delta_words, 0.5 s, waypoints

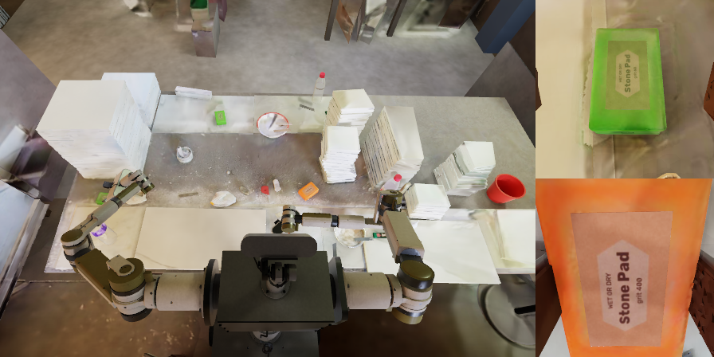R 110 1343 493, 0 100 0, 73 0 69, 57. L -743 1286 681, -70 71 6, 9 1 100, 84. Camera 1368, 2 85 52, 100 -3 0

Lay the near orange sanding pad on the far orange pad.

R right 11 up 69 away 23 tipaway 1 cw 13 close 41 L right 3 down 1 away 1 tipaway 0
